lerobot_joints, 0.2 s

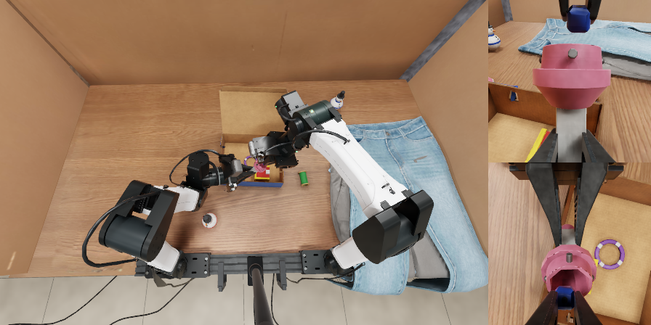R joints 25 100 91 -73 -26 -74, 288 -41 203, -7 45 -89, 99 17 1, 11. L joints -18 103 27 54 59 18, 283 2 132, 19 -96 -19, -98 -19 0, 16. Camera 43 25 826, 36 0 -93, -3 -100 -1
{"right_j1.pos": 24.6, "right_j2.pos": 100.4, "right_j3.pos": 90.7, "right_j4.pos": -72.9, "right_j5.pos": -26.2, "right_j6.pos": -74.3, "right_grip.pos": 12, "left_j1.pos": -17.9, "left_j2.pos": 102.5, "left_j3.pos": 27.3, "left_j4.pos": 53.9, "left_j5.pos": 58.7, "left_j6.pos": 18.0, "left_grip.pos": 17}

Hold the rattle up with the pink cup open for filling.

{"right_j1.pos": 24.6, "right_j2.pos": 100.1, "right_j3.pos": 90.1, "right_j4.pos": -72.4, "right_j5.pos": -26.5, "right_j6.pos": -74.0, "right_grip.pos": 0, "left_j1.pos": -18.0, "left_j2.pos": 101.9, "left_j3.pos": 27.6, "left_j4.pos": 52.8, "left_j5.pos": 59.4, "left_j6.pos": 18.2, "left_grip.pos": 0}
